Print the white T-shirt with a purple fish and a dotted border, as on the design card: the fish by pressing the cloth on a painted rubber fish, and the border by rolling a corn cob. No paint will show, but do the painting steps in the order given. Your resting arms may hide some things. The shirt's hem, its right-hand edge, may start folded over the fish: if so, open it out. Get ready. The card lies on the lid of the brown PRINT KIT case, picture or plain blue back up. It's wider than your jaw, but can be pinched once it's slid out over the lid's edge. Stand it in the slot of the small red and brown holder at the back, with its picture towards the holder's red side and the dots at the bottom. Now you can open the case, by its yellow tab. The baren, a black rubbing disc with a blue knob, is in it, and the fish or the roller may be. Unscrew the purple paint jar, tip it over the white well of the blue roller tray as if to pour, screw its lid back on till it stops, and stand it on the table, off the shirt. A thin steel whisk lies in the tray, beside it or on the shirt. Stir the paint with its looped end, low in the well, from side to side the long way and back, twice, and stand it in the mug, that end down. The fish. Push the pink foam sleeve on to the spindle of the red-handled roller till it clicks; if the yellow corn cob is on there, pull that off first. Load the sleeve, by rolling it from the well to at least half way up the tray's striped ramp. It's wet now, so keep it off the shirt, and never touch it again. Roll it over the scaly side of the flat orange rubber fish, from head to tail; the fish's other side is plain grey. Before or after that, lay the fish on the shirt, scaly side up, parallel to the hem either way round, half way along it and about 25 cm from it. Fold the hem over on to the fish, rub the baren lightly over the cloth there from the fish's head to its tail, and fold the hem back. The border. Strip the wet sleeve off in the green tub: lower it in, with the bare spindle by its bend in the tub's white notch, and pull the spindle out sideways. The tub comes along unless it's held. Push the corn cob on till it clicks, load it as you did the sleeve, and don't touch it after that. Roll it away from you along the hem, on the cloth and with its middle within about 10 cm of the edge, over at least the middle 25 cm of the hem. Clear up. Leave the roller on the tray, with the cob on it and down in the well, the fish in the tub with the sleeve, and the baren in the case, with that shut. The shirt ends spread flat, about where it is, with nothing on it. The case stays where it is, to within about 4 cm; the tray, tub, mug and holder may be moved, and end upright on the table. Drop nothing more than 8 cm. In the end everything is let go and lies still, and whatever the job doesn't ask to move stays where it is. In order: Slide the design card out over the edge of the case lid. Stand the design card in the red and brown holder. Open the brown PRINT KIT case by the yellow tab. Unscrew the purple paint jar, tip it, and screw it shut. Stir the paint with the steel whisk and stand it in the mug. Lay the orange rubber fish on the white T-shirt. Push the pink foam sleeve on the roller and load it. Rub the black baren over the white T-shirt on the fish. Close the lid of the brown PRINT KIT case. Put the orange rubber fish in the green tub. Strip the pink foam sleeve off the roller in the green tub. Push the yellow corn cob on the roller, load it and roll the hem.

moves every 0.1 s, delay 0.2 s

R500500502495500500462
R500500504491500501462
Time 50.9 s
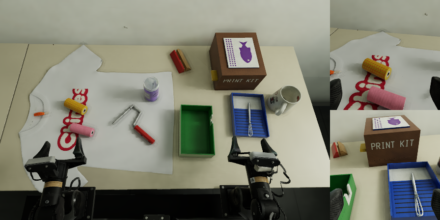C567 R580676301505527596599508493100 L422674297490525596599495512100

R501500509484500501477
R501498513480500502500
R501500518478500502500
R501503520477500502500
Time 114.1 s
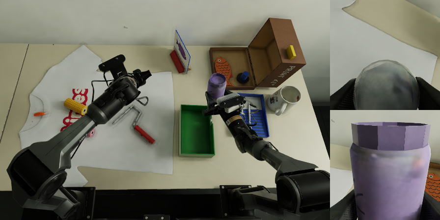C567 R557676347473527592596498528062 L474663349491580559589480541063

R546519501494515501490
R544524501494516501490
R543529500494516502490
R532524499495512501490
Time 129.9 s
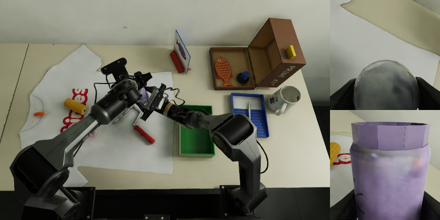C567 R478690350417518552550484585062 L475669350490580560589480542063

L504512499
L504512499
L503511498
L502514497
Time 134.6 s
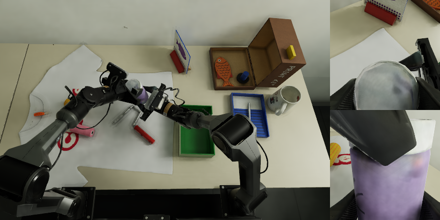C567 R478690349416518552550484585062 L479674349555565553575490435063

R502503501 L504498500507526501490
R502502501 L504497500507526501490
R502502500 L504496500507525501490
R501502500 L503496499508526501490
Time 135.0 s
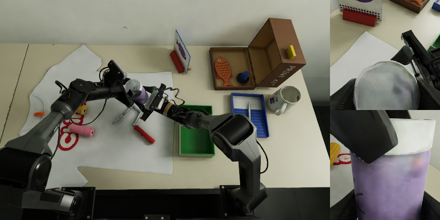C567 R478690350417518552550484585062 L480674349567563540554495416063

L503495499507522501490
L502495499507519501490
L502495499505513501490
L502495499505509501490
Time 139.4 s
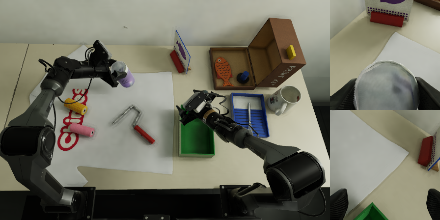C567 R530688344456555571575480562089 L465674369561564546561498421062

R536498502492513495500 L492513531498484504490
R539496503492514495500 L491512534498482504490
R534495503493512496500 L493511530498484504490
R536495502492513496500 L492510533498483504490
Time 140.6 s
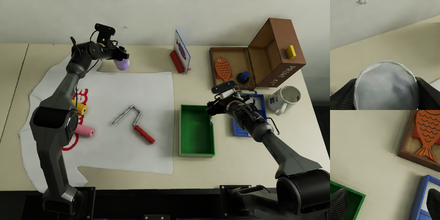C567 R564689345496580559594483530089 L458682399526574562594495467062

R541506500483517501500 L494523525502490504490
R542509499483517502500 L495525515502496504490
R543510499484517502500 L498522510503499504490
R531508499488512502500 L499511509505500504490
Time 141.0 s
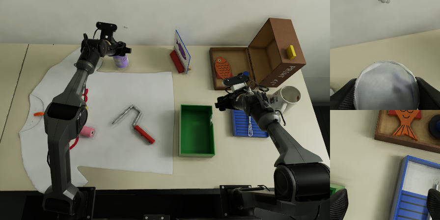C567 R578691346505590544598488514089 L456690405515578561598496481062

R530509499488511503500 L499503508506501503490
R531511499486512504500 L499503506504501504490
R525509499489510503500 L499503505503501504490
R522510498489509504500 L498503504503502504490
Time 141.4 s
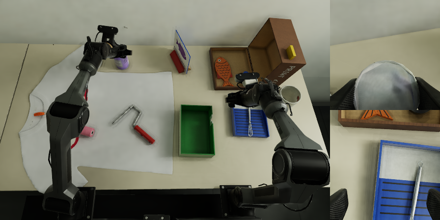C567 R589694346508595529600492500089 L456692406515576563598496482062

R520510499490508504500 L499502504503502504490
R521509500490508505500 L499503504503502504490
R516507499492506504500 L499502504503501503490
R513506499493505503500 L499502503502501503490
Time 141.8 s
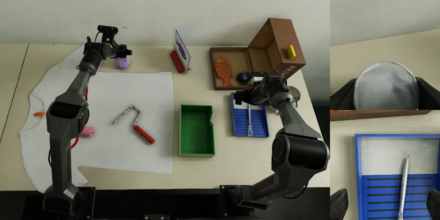C567 R596698346506598517599496490089 L456692407514576563598497482062

R511505499494504503500 L499502502
R510504499495504502500 L499502501
R510504499496504502500 L499502500
R509503499496503502500 L499502500
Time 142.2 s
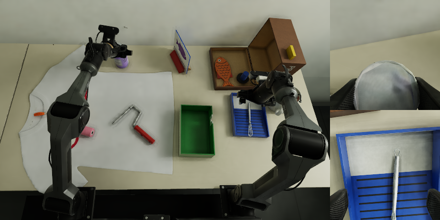C567 R600700346503599510599498485089 L456692407513575565598499481062

R509503499496503502500 L499502500
R509503499496503502500
R506502499497502502500
R503501499
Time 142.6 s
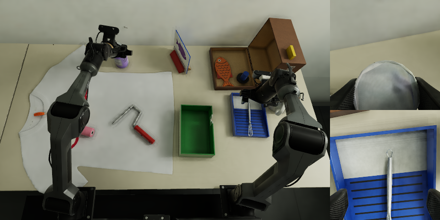C567 R603701346502600507598499482089 L456692407513575565598499481062

hold
hold
hold
hold
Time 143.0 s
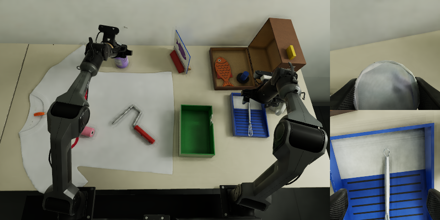C567 R603701346501600506598500481089 L456692407513575565598499481062

R501507499499500500460 L500501500500500500527
R501514499499500500460 L500501500500500500527
R501521499500500500460 L500502499499500500519
R501525497500500500473 L500503498
R501526498500500500485 L499492491
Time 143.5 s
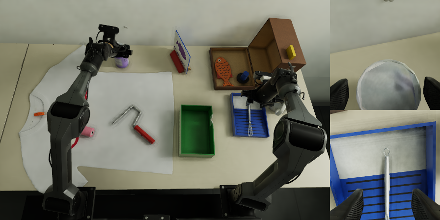C567 R603704346501600504598500481042 L456691408513574566598500480087

R500525499 L498482484
R500523500 L495473476
R500522500 L494465471
R500518500 L495470474
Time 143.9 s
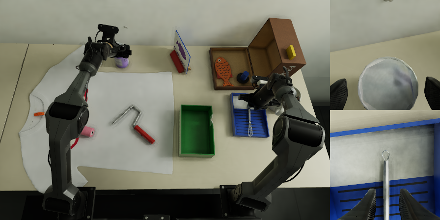C567 R603711346500600504598500481028 L456687405513575565598500480087

R500512500 L492481469497500500500
R500506499 L489491462495500500500
R500503499 L487496458494500500500
R499503498 L486496457495499500500
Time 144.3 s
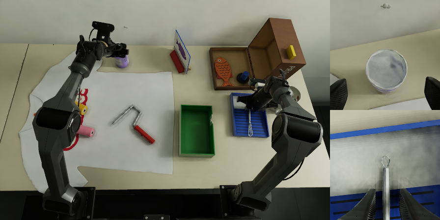C567 R604715346500600504598500481028 L454679396513576564598501479087

R499503498 L486495457497499499500
R499503498 L487495457497499499500
L486496457497500499500
L487497457497500499500
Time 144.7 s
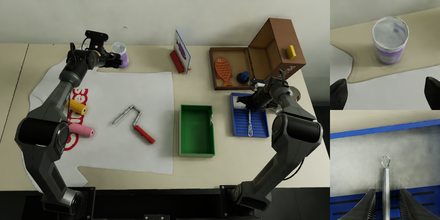C567 R604716346500600504598500481028 L449678381511579560598502479087

L487497457497500499500
L487498457496499498500
L487498457496499498500
L487499456496499499500
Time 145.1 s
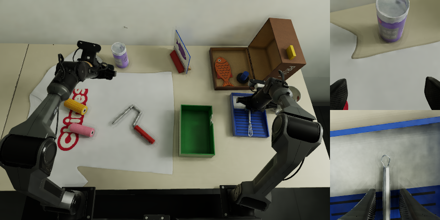C567 R603716345500600504598500481028 L444676368511581558598502478087

L487500455495499499500
L487501454495499499500
L487501453494500499500
L487501453494500499500
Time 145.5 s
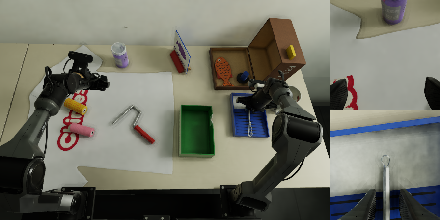C567 R603716345500600504598500481028 L439675355511582556598502479087

L488502452494500499500
L488502453494499499500
L489503452494499499500
L489503454494499498500
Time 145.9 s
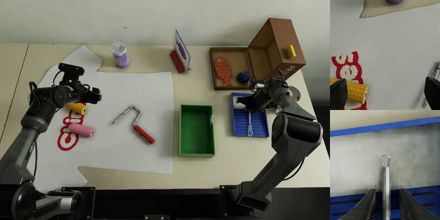C567 R603716345500600504598500481028 L435674341510585553598502478087

L491503458494500498500
L494503466495500498500
L496504471496500498500
L497504475496500498500
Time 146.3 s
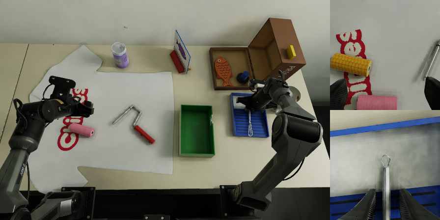C567 R603716345500600504598500481028 L430673328509586549598502478087

L498504477496500498500
L499504480496500498500
L500504483496500498500
L501504484497499498500
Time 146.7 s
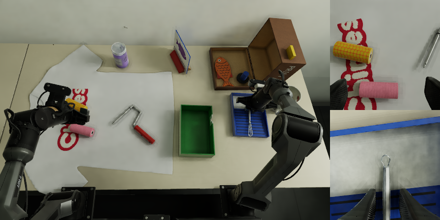C567 R603716345500600504598500481028 L428673323509587548598502478087

L501504485497499497500
L501504485497499497500
L500504485497500498500
L502504488497500498500
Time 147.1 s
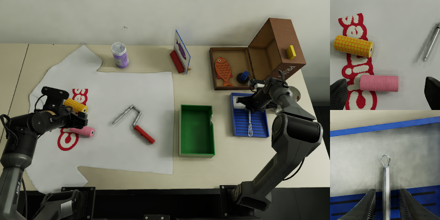C567 R603716345500600504598500481028 L427672320509588547598502478087

L503505491497500497500
L504505493497499497500
L504504494497499497500
L504505494497499497500
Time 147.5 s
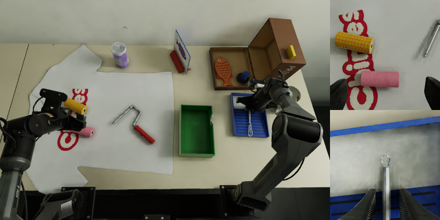C567 R603716345500600504598500481028 L427672318509588547598502478087

L504504494498500498500
L503504495
L502502497
L501501499
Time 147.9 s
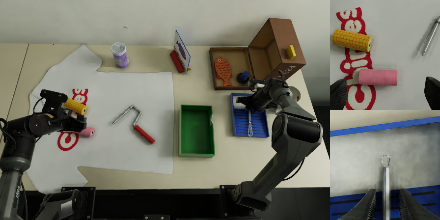C567 R603716345500600504598500481028 L427673317510588546598501478087

hold
hold
R500500500500500500472
R500500501500500500472
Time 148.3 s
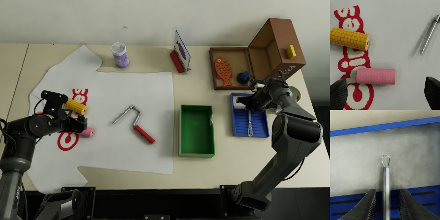C567 R603716345500600504598500481028 L428673317510589545598500478087

R500500500500500500487
R501500500500500500495
R501500500500500500495
R500500500500500500495
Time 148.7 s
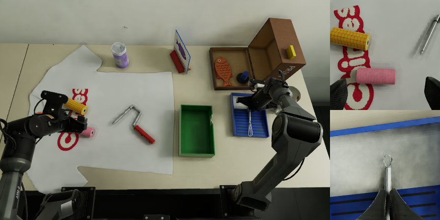C567 R603716345500600504598500481006 L428673317510589545598500478087

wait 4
R500487500
R500473500
R501459503501500499495
R501451506
R501460508507500495495
R501471507513500491495
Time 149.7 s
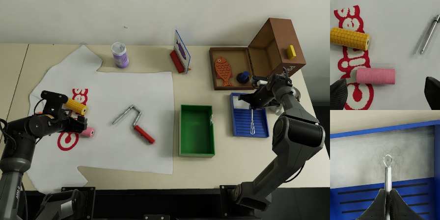C567 R604706347501600506598500481006 L428673317510589545598500478087

R503479508517499488495
R505483510519499487495
R505483513521498488495
R505483514522498489495
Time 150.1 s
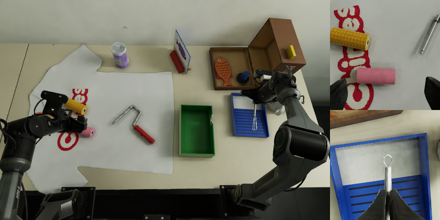C567 R603697348510597521598494480006 L428673317510589545598500478087

R505482516523498490495
R505481517523497491495
R504479518523497492495
R503479518524496493495
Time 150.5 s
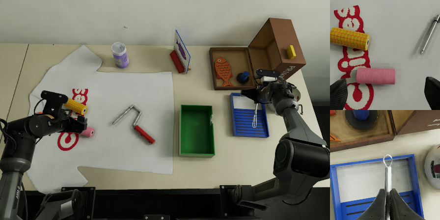C567 R604692352519588544597490479006 L428673317510589545598500478088

R502478518524496495495
R501477518524495497495
R502476518524495499495
R504475518525495500495
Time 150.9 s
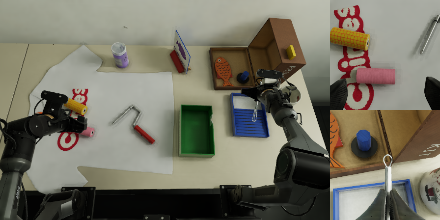C567 R604686357521573565597491480006 L428673317510589545598500478088

R504475517524494502495
R501475517524493503495
R499476517523491504495
R499477517523491505495
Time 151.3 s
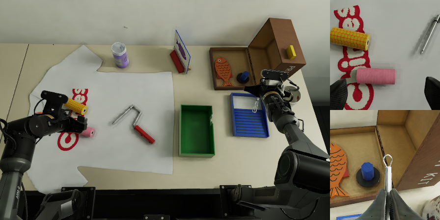C567 R605679363516553583598497483006 L428673317510589545598500478088

R500482516521490507495
R499486514519489508495
R498496510513491506495
R498503507508494504495
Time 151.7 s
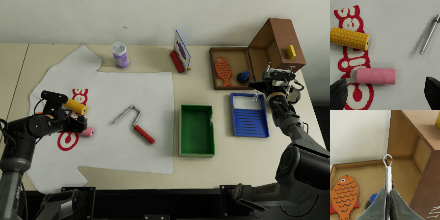C567 R606671368504530595599509493006 L428673317510589545598500478088

R499508505504496502495
R500510504503498501495
R501511503502498501495
R502511503502498501495
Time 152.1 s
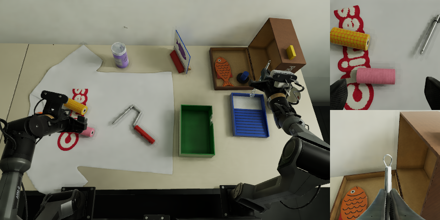C567 R605672370499525597599513498006 L428673317510589545598500478088

R502508502
R502505501
R502503500
R502502500
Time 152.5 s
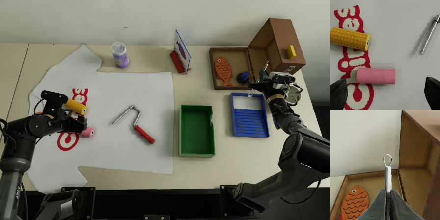C567 R605675370497524597599514499006 L428673317510589545598500478088

R502503500
R502503500
R501503500
hold
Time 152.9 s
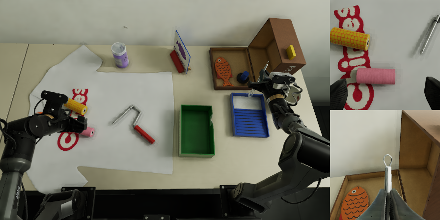C567 R605675370497523597599514499006 L428673317510589545598500478088

hold
hold
hold
R495505500500497496495
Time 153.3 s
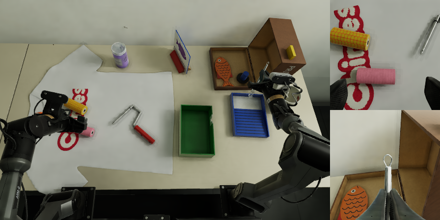C567 R605675370497523597599514500006 L428673317510589545598500478088

R489509500500495493495
R481516499499490488495
R475520499499487484495
R474520500499488486495
R475518501499489488495
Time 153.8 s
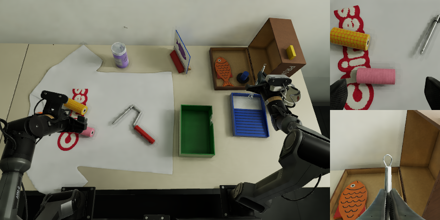C567 R602679370493524597600504506006 L428673317510589545598500478088

R473514502500493493495
R471511502500496496495
R465506502
R464502503
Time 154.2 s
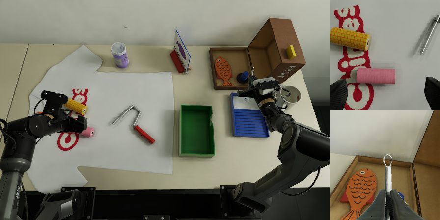C567 R594685370486526595598493516006 L428673317510589545598500478088

R475499503
R488497502
R512498499
R529498498
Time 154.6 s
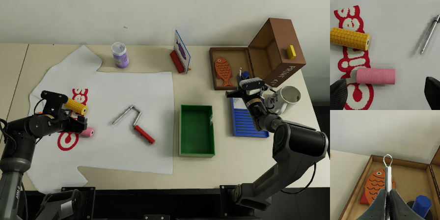C567 R585686370485526595598493517006 L428673317510589545598500478088

R541497497
R543497499
R531497500
R531497500
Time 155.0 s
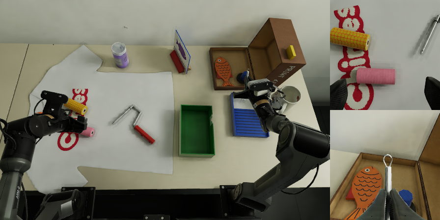C567 R597686369487527596599492515006 L428673317510589545598500478088

R533497500
R526498501
R512498501
R487498503
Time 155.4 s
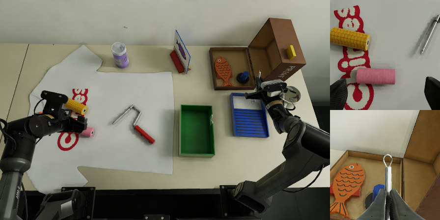C567 R607686369487526596598493516006 L428673317510589545598500478088

R470498504
R457498505
R453498504
R466498502
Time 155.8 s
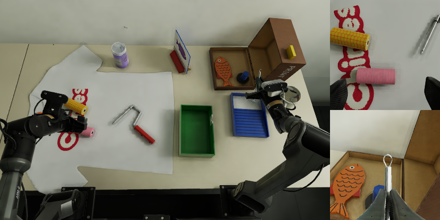C567 R601686369485526596598493517006 L428673317510589545598500478088

R468498502
R465498502
R474497502
R486497501
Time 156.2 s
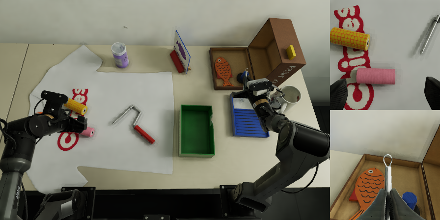C567 R587686370485526595598493518006 L428673317510589545598500478088

R512498499
R530497498
R541497497
R543497498
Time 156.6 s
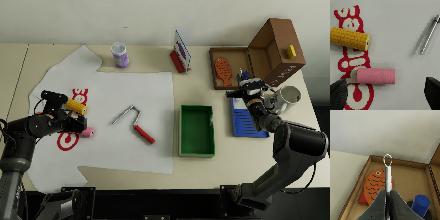C567 R589687370487526596598492516006 L428673317510589545598500478088

R531497500
R531497501
R533497501
R526497501
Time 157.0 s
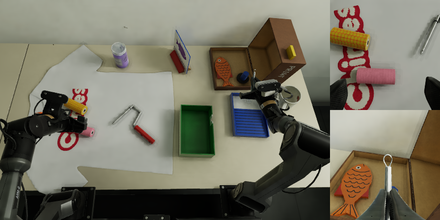C567 R602687369487527596599493515006 L428673317510589545598500478088

R512497501
R487497503
R469497504
R458497505
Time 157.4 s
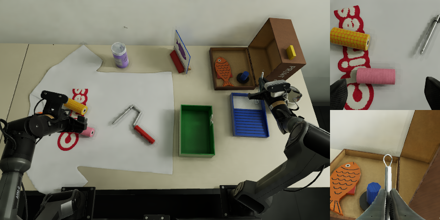C567 R608687369487527595598493516006 L428673317510589545598500478088

R454497504
R466498503
R467497502
R464497502
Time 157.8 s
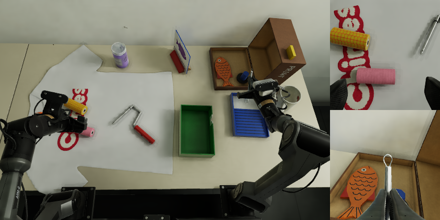C567 R593687370484526595598493518006 L428673317510589545598500478088

R474497502
R486497501
R512497499
R530497498
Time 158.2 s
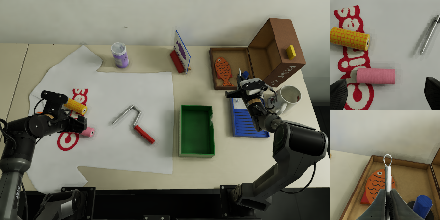C567 R584687370485526595598493518006 L428673317510589545598500478088

R535487498
R532476499
R519460500
R510447500
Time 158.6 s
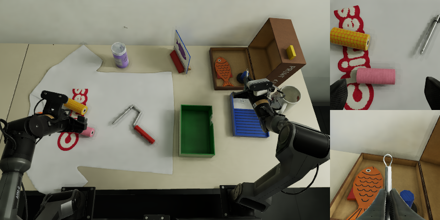C567 R595685369487527595599493516006 L428673317510589545598500478088

R505445501501504500495
R505449501502509501495
R514451499504516501495
R521450499506520502495
